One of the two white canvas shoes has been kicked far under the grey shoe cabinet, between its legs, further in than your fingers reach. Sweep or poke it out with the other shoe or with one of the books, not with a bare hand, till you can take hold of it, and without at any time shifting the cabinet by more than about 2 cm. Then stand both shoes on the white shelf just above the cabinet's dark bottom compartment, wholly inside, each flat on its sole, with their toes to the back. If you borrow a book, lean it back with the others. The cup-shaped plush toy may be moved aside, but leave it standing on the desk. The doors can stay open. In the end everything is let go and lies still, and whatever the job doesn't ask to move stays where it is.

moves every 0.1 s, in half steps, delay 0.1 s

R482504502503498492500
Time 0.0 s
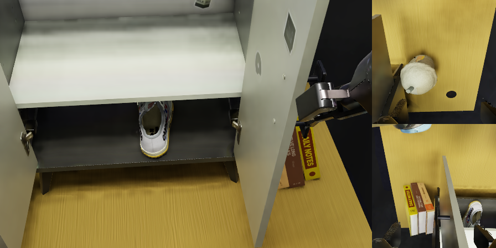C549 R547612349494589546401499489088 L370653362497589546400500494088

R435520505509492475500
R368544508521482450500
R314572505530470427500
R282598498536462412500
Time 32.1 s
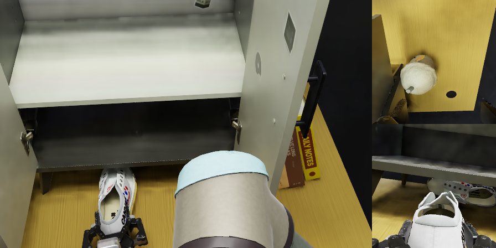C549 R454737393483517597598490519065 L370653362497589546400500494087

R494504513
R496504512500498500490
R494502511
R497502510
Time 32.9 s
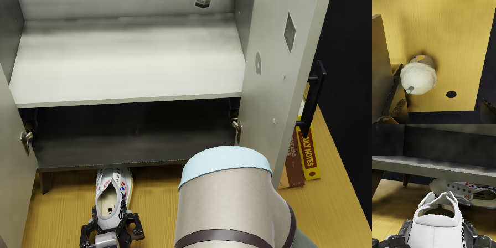C549 R452738396482517597597490520065 L370653362497589546400500494087

R497502506
R497502506
R497502506502498500490
R497502508
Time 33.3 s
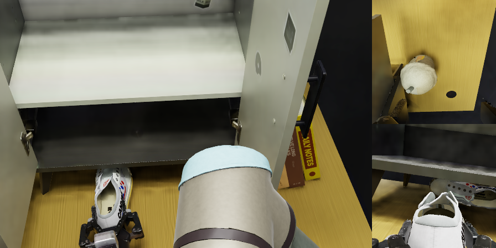C549 R452738397481516597597490520065 L370653362497589546400500494087

R499504506
R499500506
R499500506
R497502508
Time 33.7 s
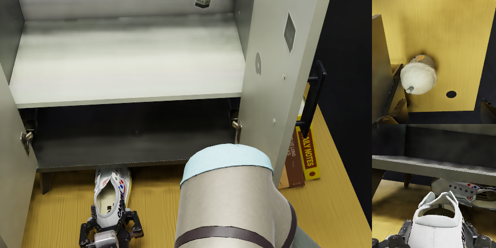C549 R451739398481516597597489521065 L370653362497589546400500494087

R497502508
R497502508
R499502504
hold
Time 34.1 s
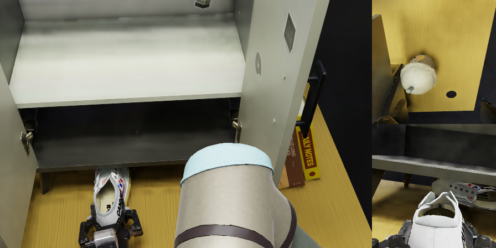C549 R451739399481516597597489521065 L370653362497589546400500494087

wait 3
R498502514
R495504524
R491506533
R493506523
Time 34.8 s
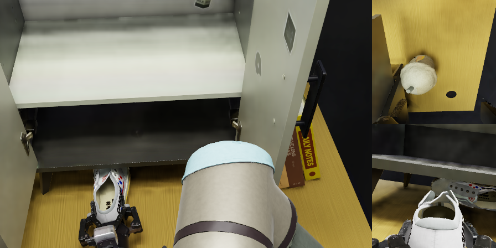C549 R450739402481516597597489521065 L370653362497589546400500494087

R494506525
R494506525
R492506531
R492504529
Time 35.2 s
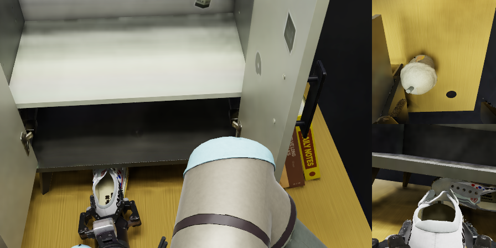C549 R449741406481516597597489521065 L370653362497589546400500494087

R492504531
R492504531
R492506531
R492506529
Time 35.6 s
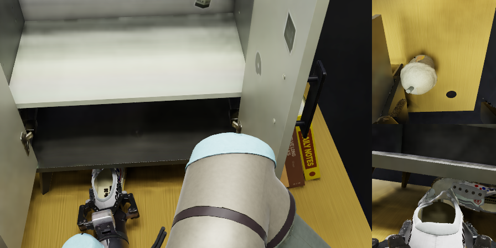C549 R448741412481516597597489521065 L370653362497589546400500494087

R492504531
R492500531
R492500531500498500490
R492500529
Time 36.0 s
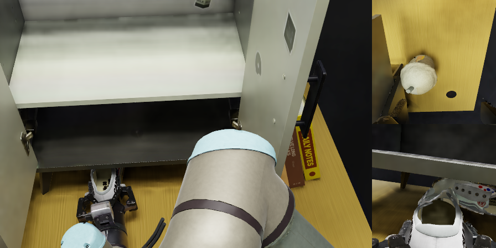C549 R446742418481516597597489521065 L370653362497589546400500494087

R490500531
R490500531
R490500531
R490500529
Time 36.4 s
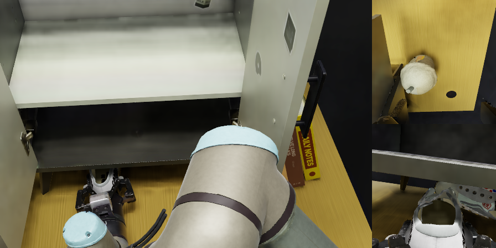C549 R444742423480516597597490522065 L370653362497589546400500494087

R490500531
R490500531
R488500531
R488500529
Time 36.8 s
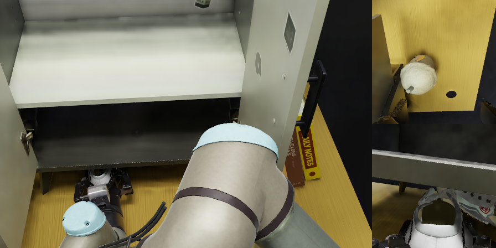C549 R442742429480516597597490522065 L370653362497589546400500494087

R488500529
R488500529
R486498530500498500490
R486500528
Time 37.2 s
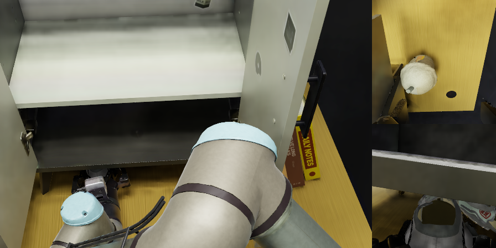C549 R440742435480516597597490522065 L370653362497589546400500494087

R494500529
R500500530500504500490
R506500533
R515500522500508500490
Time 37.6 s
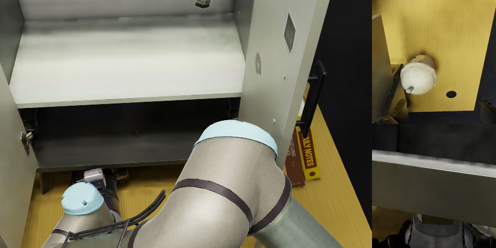C549 R439742439480516597597490522065 L370653362497589546400500494087

R526500514500510500490
R534500505500512500490
R524498503500508500490
R526500504500510500490
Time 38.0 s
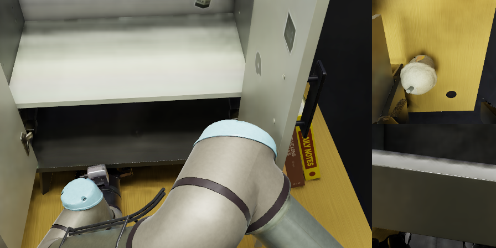C549 R444742442486516598598490516065 L370653362497589546400500494087

R530498504500512500490
R532498504500512500490
R530498502500512500490
R532500502500514500490
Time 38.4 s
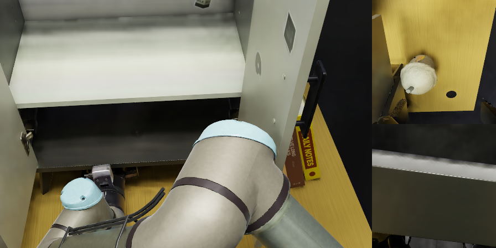C549 R449742442493516598599489509065 L370653362497589546400500494087

R524500501500512500490
R523500495500512500490
R525498491500512500490
R526498489500512500490
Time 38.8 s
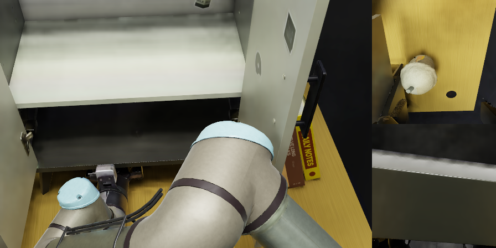C549 R453742442500516599599489502065 L370653362497589546400500494087

R522500487500510500490
R521500481500510500490
R525500477500510500490
R519498482500508500490
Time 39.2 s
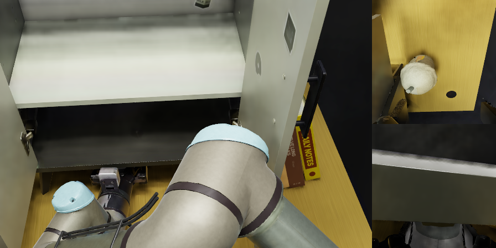C549 R458742439507516598599490494064 L370653362497589546400500494087

R511500479
R506500475
R507500467
R507496467500498500490
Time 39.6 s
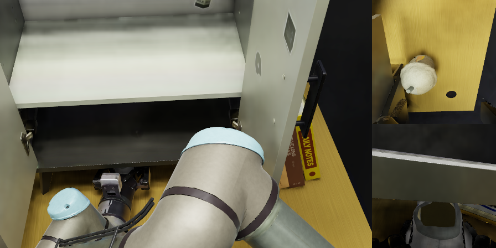C549 R460743435509516598599489492064 L370653362497589546400500494087

R503496476
R499496476500496500490
R498496473
R499496465500494502490
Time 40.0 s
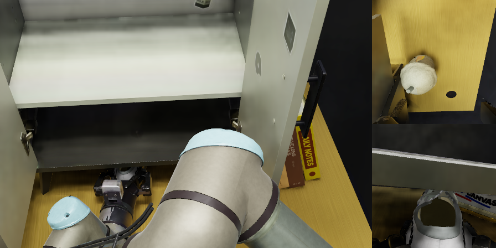C549 R461743431508516598599489494064 L370653362497589546400500494087

R499496465
R499494465498494502490
R496496467498494500490
R498496467498494500490
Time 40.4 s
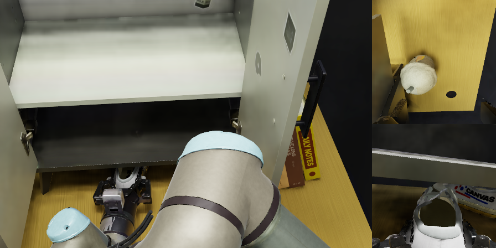C549 R461742424504517598599490498063 L370653362497589546400500494087

R496496467
R499496465500496500490
R499496465500494500490
R499496465500494500490
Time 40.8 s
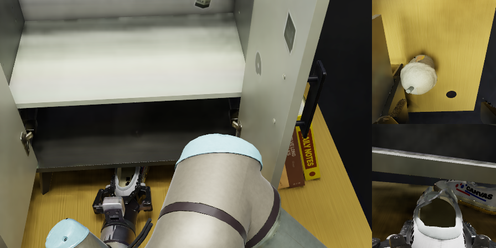C549 R461742418501518598599489500063 L370653362497589546400500494087

R496494469
R500494470498496500490
R502494468
R501494466
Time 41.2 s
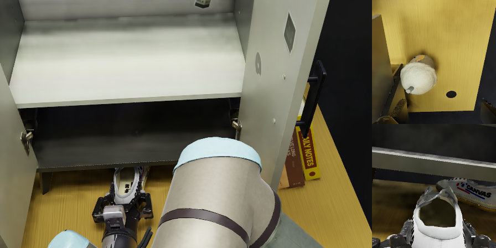C549 R461742413499519598599489503063 L370653362497589546400500494087

R501494466500498502490
R501494466498496502490
R502496468
R500494468
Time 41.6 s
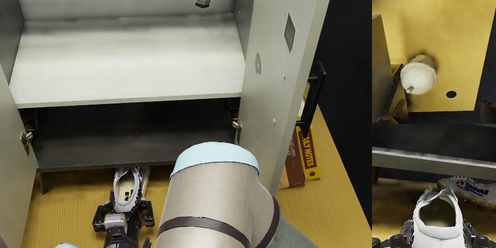C549 R461742407497520598599490505063 L370653362497589546400500494087

R504494468
R505494466498498500490
R505494466
R503494466
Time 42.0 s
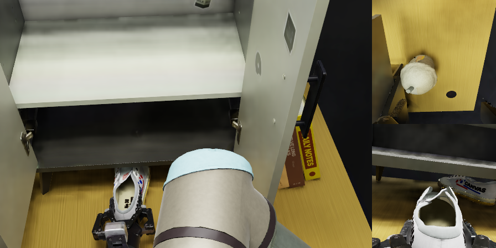C549 R462741402496520598599490506063 L370653362497589546400500494087

R502492470500498500490
R506494471
R510492471
R508490469498500500490
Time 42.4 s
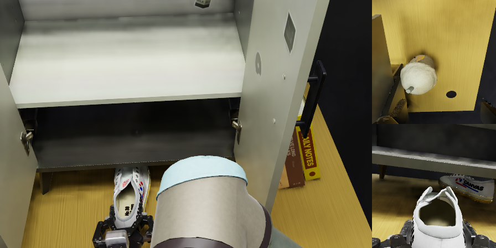C549 R462740397495521598599490507063 L370653362497589546400500494087

R510490469
R509492467
R507494477
R507494477
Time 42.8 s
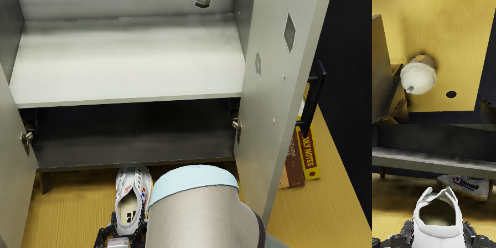C549 R464738390495522597599490507063 L370653362497589546400500494087

R511492477
R512490469498498500490
R514490472
R512490471
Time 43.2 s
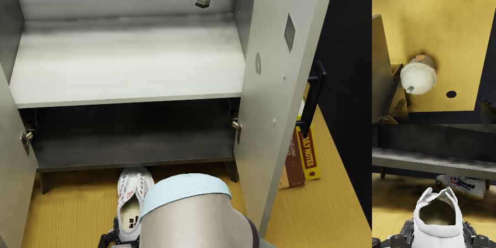C549 R467737386495523597599489508063 L370653362497589546400500494087

R512490473
R509492475
R509492479
R509492481
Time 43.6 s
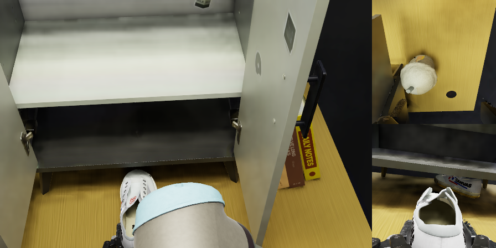C549 R468736382495523597599490508063 L370653362497589546400500494087

R508492483
R506494483
R506494487
R506496487
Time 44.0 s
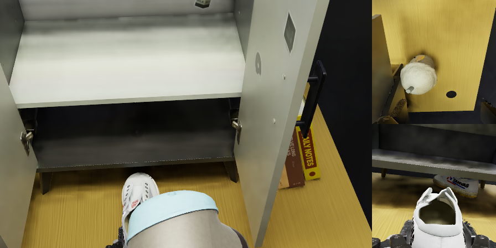C549 R470735379495523597599490508063 L370653362497589546400500494087

R506496489498500500490
R504496488
R503496490
R501494490
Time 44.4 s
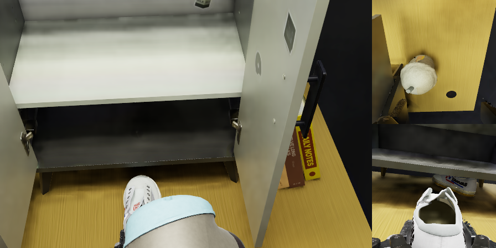C549 R471734377495524597599490508063 L370653362497589546400500494087

R503496492
R503498492
R503498494
R501498492
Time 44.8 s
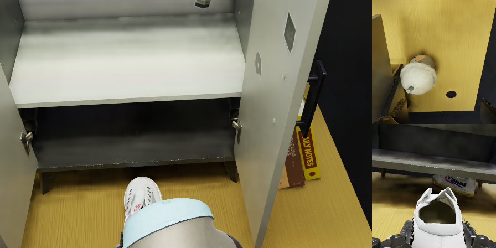C549 R471734376495524597599490508063 L370653362497589546400500494087

R503498494
R503498494
R503498494
R501496494
